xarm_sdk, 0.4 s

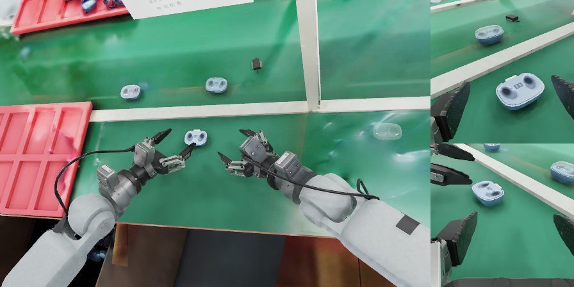R 508 31 48, 57 75 -35, 80 -61 0, 79. L 523 162 51, 81 -45 -38, -49 -87 0, 80. Camera 145 -196 846, 39 29 -87, 12 -96 -27
right.set_servo_cartesian([508.3, 30.9, 48.2, -179.2, -69.6, 51.9])
right.set_gripper_position(666)
left.set_servo_cartesian([522.6, 161.8, 50.6, 179.8, -67.9, -29.0])
left.set_gripper_position(676)

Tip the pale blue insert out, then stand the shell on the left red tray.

right.set_servo_cartesian([508.7, 27.3, 47.1, -179.5, -69.4, 52.3])
right.set_gripper_position(671)
left.set_servo_cartesian([526.6, 148.0, 50.5, 179.6, -68.1, -28.8])
left.set_gripper_position(668)
